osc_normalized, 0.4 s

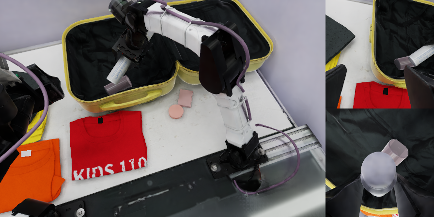R 420 -35 141, 35 18 -92, -65 -66 -38, 43. L 293 202 267, 97 -8 -24, -2 -97 25, 91. Camera -117 -8 719, 47 -15 -87, -31 -95 -1

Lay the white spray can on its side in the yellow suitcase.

[0.243, 0.008, -0.259, 0.220, 0.173, -0.043, 0.47, 0.000, 0.000, 0.000, 0.000, 0.000, 0.000, -1.00]
